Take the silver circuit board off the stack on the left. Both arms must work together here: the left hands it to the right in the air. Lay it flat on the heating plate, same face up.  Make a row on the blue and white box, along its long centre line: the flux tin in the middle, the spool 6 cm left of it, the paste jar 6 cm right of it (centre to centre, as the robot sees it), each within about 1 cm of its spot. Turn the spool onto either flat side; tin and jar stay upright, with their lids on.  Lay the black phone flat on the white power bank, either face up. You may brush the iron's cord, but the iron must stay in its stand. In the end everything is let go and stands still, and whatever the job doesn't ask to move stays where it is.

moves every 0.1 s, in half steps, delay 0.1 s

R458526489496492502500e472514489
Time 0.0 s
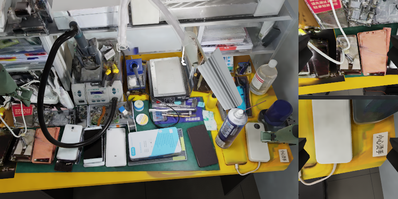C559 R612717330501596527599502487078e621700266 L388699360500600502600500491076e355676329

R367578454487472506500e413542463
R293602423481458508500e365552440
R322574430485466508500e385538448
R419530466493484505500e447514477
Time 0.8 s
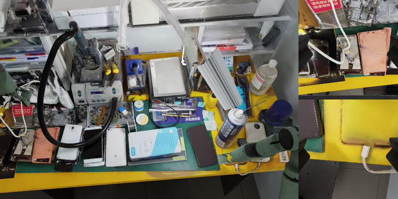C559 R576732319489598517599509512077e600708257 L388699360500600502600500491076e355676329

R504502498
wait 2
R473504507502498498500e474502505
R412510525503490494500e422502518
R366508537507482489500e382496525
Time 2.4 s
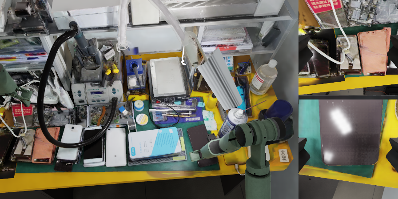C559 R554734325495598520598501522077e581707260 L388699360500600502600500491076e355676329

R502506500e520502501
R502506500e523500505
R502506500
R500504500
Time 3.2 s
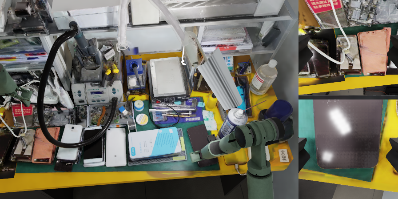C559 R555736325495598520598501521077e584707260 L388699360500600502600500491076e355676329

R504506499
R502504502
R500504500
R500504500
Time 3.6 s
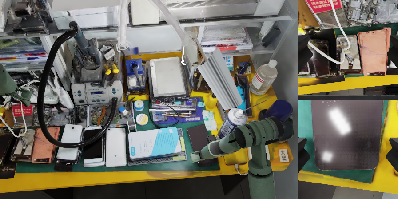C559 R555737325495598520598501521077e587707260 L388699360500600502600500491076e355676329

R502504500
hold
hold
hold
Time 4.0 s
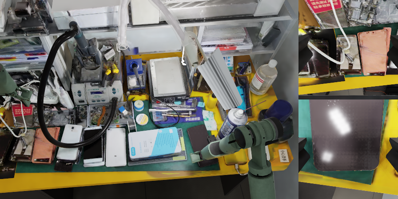C559 R555737325495598520598501521077e587708260 L388699360500600502600500491076e355676329

hold
R498504498
R498508498
R498508498
R498504498
R500504500
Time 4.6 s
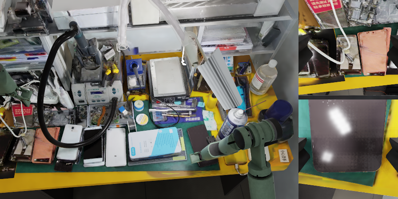C559 R555739325495598520598501522077e587708259 L388699360500600502600500491076e355676329

R500504500
R500504500
R500504500e512500502
R500506500e514500502
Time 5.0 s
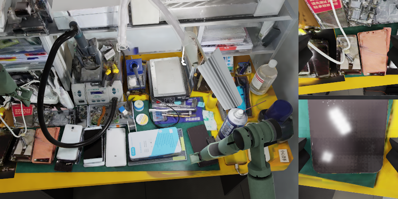C559 R555739325495598520598501521077e587708258 L388699360500600502600500491076e355676329

R502506500
R500504500
R500504500
hold
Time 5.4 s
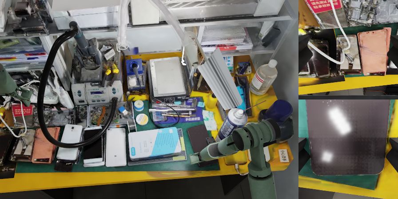C559 R555740325495598520598501521077e589708258 L388699360500600502600500491076e355676329

R500504500
R500504500
R500504500
R500506498
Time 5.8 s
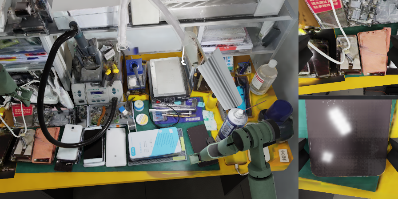C559 R555741325495598520598501522078e589708258 L388699360500600502600500491076e355676329

R500504498
hold
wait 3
R500500500500502500492
R500500500500502500492
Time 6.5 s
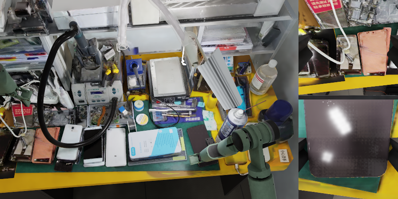C559 R555742325495598520598501521078e589708257 L388699360500600502600500491076e355676329

R500500500500500500492
hold
hold
R500488498
R500476498
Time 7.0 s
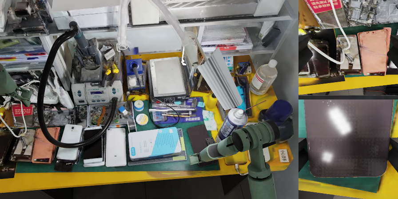C559 R555742324495598520598501521078e589708257 L388699360500600502600500491076e355676329

R500478498
R501480494500498500490
R500478488500496500490
R500476488502494500490
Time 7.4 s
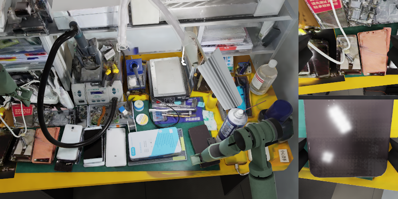C559 R555738323495598519598500522077e589708260 L388699360500600502600500491076e355676329

R500474488502494500490
R501482492
R502494498
Re509498507
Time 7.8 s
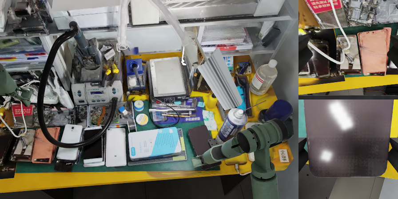C559 R555734320495598520597500525077e589707261 L388699360500600502600500491076e355676329

Re509498507
hold
hold
hold
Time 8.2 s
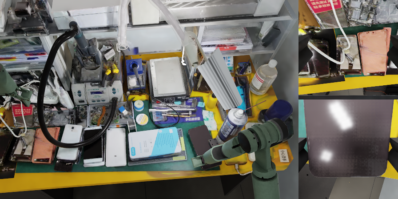C559 R555733320495598520597500525077e590707261 L388699360500600502600500491076e355676329

R509498493498488500490
R516498484496478502490
R520500481496478502490
R522500481498476500490
R522500481498474500490
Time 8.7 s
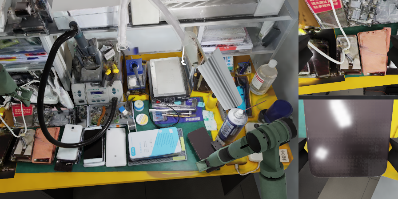C559 R558733318491598517592502539077e595707261 L388699360500600502600500491076e355676329

R520500483498478502490
R520500483496478502490
R522500481496476501490e549492502
R522500481498476500490e548492500
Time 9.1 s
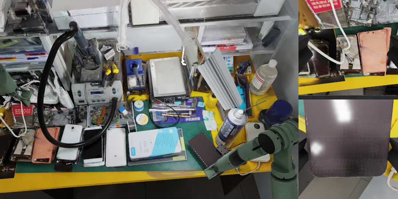C559 R562733314487598513583504555077e603707260 L388699360500600502600500491076e355676329

R522500481498476502490
R522500481496476502490
R522498483496478501490
R522498483498478500490
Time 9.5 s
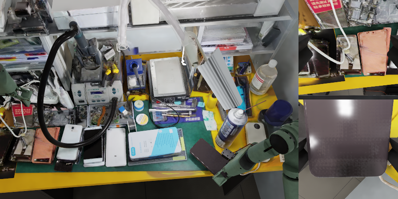C559 R566733310484598509572505569077e611705260 L388699360500600502600500491076e355676329

R522500483498476502490
R522500481496476502490e548488496
R524500483496478501490e548486500
R526500485498478500490
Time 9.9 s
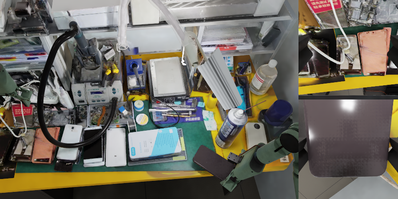C559 R571733306481598504559508581077e619703259 L388699360500600502600500491076e355676329

R526500485498478500490
R517500490498486500490
R519500492498490502490
R525500491498488502490
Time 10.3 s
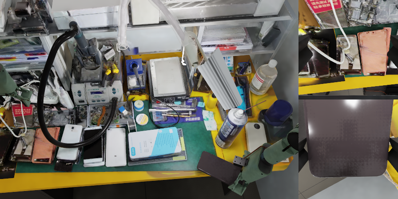C559 R575733304481598501547509588077e625701258 L388699360500600502600500491076e355676329

R529500488498486500490
R523498491498488500490
R523500493500502502490
R528500494502512502490
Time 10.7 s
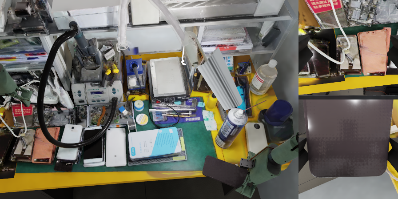C559 R580733302480598498540510591077e631699256 L388699360500600502600500491076e355676329

R529500492500516502490
R530500494500516502490
R526500495500514502490
R526500495500512500490
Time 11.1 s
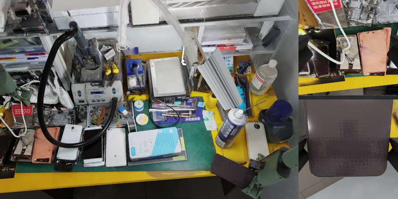C559 R586733301478598501549510586077e634699249 L388699360500600502600500491076e355676329

R526500497502512500490e525490475
R528500498502512502490e529488472
R530500498500512502490
R530500498500512502490
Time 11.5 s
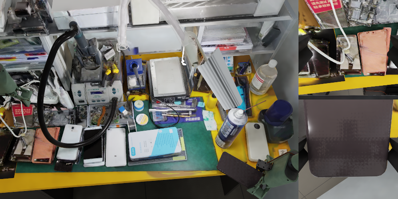C559 R591733301478597504557509582077e638697244 L388699360500600502600500491076e355676329

R528500498500512502490
R518500496500508500490
R518500498500508500490
R524500501500512502490
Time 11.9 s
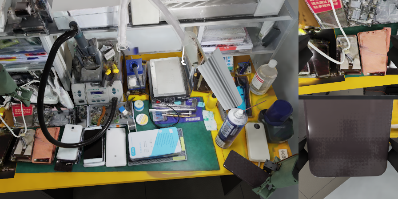C559 R596733301477597506562509578077e641696239 L388699360500600502600500491076e355676329

R528500500500516502490
R528500500502516502490
R528500500502514502490
R518500500500508500490e516490486
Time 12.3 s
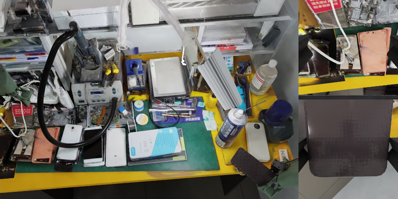C559 R602733301477597510570509571077e642695234 L388699360500600502600500491076e355676329

R515500506500514500490e509494493
R520500516500524500490
R518500516500524500490
R510500519500524498490
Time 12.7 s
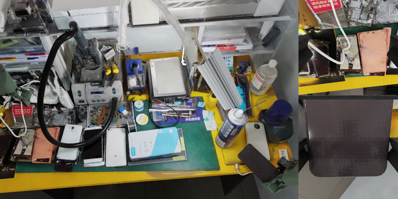C559 R607733303479597513579509561077e643694232 L388699360500600502600500491076e355676329

R505500526499528496490
R501498522501522496490
R497498523502518498490
R493500525500522498490
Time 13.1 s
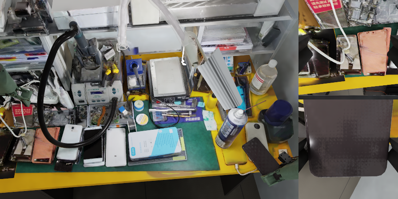C559 R608733308484597517589507546077e640696235 L388699360500600502600500491076e355676329

R491498527499524496490
R491498527499522496490e486506532
R492498529502522498490e488506532
R492500529502522498490
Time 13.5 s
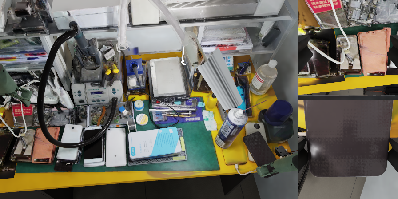C559 R606733313489598519595505530077e636698241 L388699360500600502600500491076e355676329

R494500517500514498490
R494498517500512498490
R494500519500518498490
R493500521500518498490
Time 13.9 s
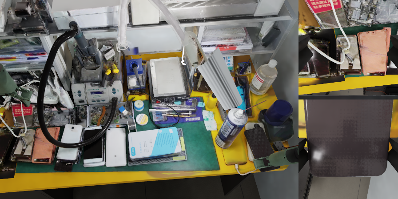C559 R606732317493598520598503517077e633700246 L388699360500600502600500491076e355676329

R492500519500516498490
R496498513500508498490
R495498511500508498490e500498514
R496500513500512498490e498498516
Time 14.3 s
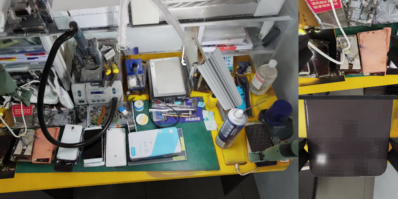C559 R604733321496598520600502507077e629701251 L388699360500600502600500491076e355676329

R498500514500512498490
R498500512500512500490
R495500511500510500490
R495502511500510498490
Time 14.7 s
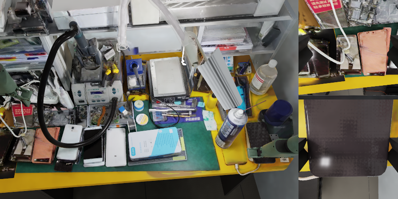C559 R604733323499598520600501499077e628701254 L388699360500600502600500491076e355676329

R497500508500506498490
R499502504
R501506504500504500490
R499506504
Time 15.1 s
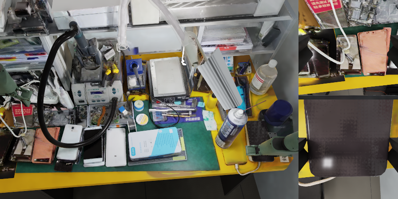C559 R603733325501598520600500495077e626701255 L388699360500600502600500491076e355676329

R498506502
R498506502e512496497
R500504502e512496498
R500504502500502500490
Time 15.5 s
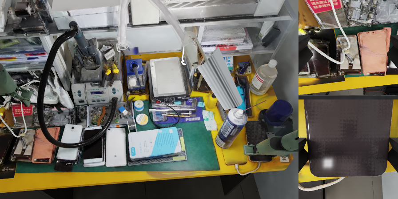C559 R602734325500598520600501494077e626701255 L388699360500600502600500491076e355676329

R500504502
R500504502
R500504502
R500504502
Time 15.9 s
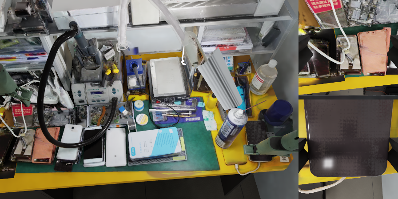C559 R603735326501598520600501493077e626701255 L388699360500600502600500491076e355676329

R500504500
R500504500
R500506500
R500506500
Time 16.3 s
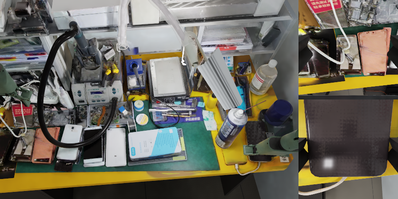C559 R603736326501598520600500493077e627701255 L388699360500600502600500491076e355676329

hold
Re512496500
Re512496500
hold
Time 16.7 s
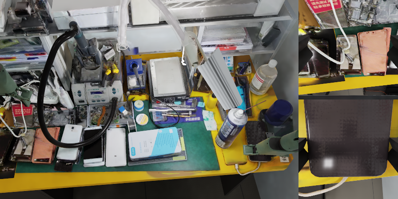C559 R603736326501598521600501493077e627701254 L388699360500600502600500491076e355676329

hold
hold
R502500500500502500509
hold
hold
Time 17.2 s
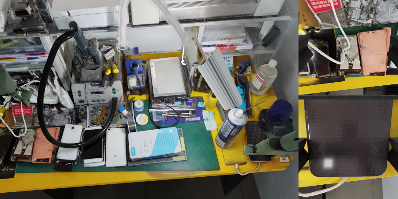C559 R603736326501598521600501493077e628701254 L388699360500600502600500491076e355676329

hold
hold
R502502500498502484500
R502502500498500470500
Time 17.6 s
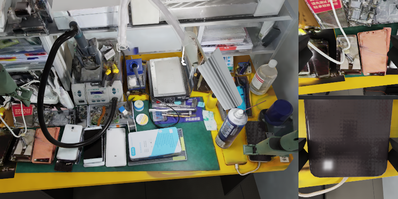C559 R603736326503598520600498492078e627701255 L388699360500600502600500491076e355676329

R502500500498498466500
R502500502498498466500
R498492502499500480500
R494484499
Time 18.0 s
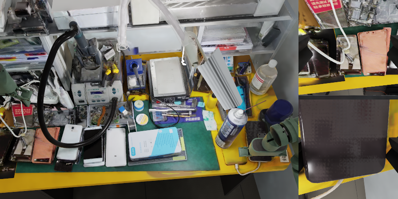C559 R604737326525595519597476492076e624701263 L388699360500600502600500491076e355676329

R496484497498500500514
R496486499
R494480497
R491474495
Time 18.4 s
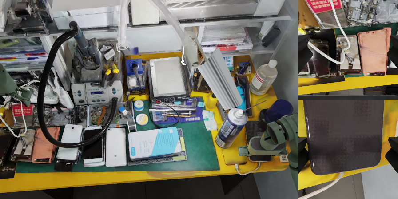C559 R603734325527595518596474491076e622700266 L388699360500600502600500491076e355676329

R494480497
R496492501
hold
hold
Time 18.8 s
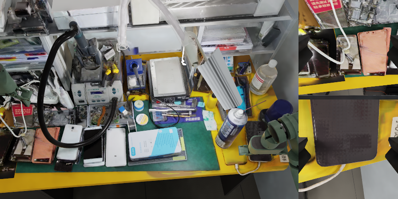C559 R602731325527595518596474491076e621700268 L388699360500600502600500491076e355676329

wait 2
R485504496502502502500e489506495
R450514484503514508500e460518489
R406522472504528516500e421530482
R370524458507536521500e390536472
R350520448505542526500e372534462
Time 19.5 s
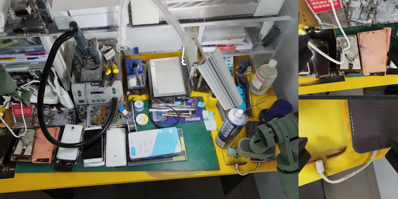C559 R588734321521596518596483476076e610703266 L388699360500600502600500491076e355676329

R348512443503544526500e368524458
R360502443501542524500e376514457
R387496452500534518500e398506462
R432494470499520510500e437500478
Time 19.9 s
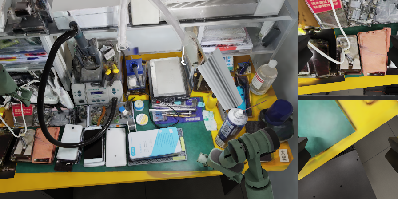C559 R559735310509598515584500446076e586708258 L388699360500600502600500491076e355676329

R472496487499506504500e477500491
R494500497
hold
hold
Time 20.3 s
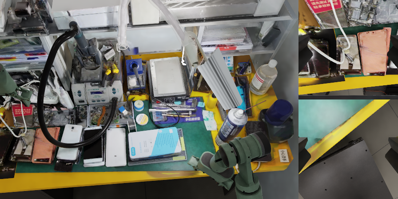C559 R552735307507599514581503442076e578708256 L388699360500600502600500491076e355676329

hold
R484496516504494501500e497498508
R441490556514478500500e490490535
R385480597524458499500e481480571
R338468621532444498500e472466600
R308462625538436495500e468452615
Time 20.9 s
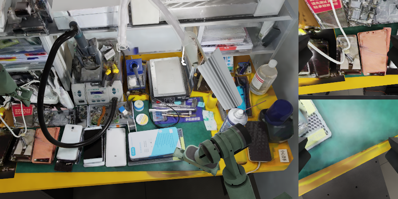C559 R536732321503596527592508461076e576705266 L388699360500600502600500491076e355676329

R303462614539434493500e467440619
R321470597535440490500e468432613
R355478579531452488500e470432599
R397486559525464489500e477442573
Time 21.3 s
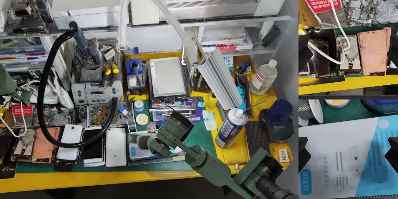C559 R498726343491586550600506507076e570694288 L388699360500600502600500491076e355676329

R442492538515480492500e485462544
R478496517506492497500e492484517
R494498503
hold
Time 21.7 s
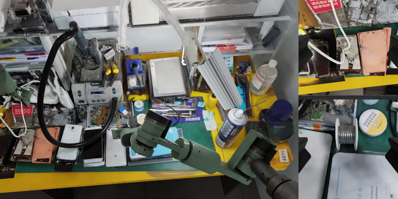C559 R487724350488582556598501520076e567686297 L388699360500600502600500491076e355676329

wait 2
R499506504500500500495
R497514508500500500495
R497516510500500500495
R497516508500500500490
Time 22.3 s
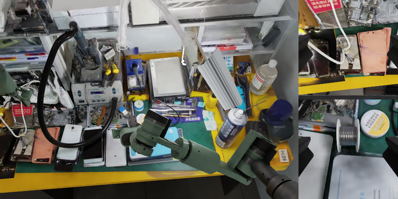C559 R486726351488582556598501520071e567687297 L388699360500600502600500491076e355676329

R497516508500500500490
R497516510500500500490
R497516510500500500490
R497516508500500500490
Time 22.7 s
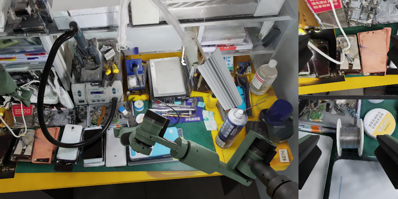C559 R485729352487582556598502520058e568687296 L388699360500600502600500491076e355676329

R499508504500498498490
R500502502500498498494
R500500500500500500490
R500500500500500500495
